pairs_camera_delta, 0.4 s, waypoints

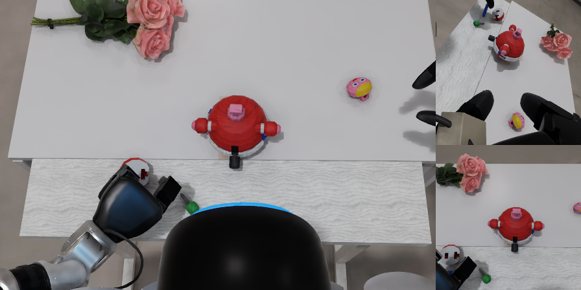R 286 -65 692, -79 10 60, -19 -98 -8, 30, tips -10 57 127, -14 96 124, -48 36 55. L -116 80 804, 7 -12 99, 87 -49 -12, 60, tips 23 48 125, 22 118 131, 51 47 52. Camera 845, -6 -35 -93

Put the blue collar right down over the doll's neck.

R: rotation rx=+0.0 ry=+0.1 rz=+0.0 grip=+7 thumb thumb_x=+0 thumb_y=+1 thumb_z=+0 index index_x=+0 index_y=+0 index_z=+0 | L: position x=-7 y=+27 z=+22 rotation rx=+12.5 ry=-7.5 rz=+15.5 grip=+5 thumb thumb_x=+0 thumb_y=+0 thumb_z=+0 index index_x=+0 index_y=-1 index_z=+0 middle middle_x=+0 middle_y=+0 middle_z=+0
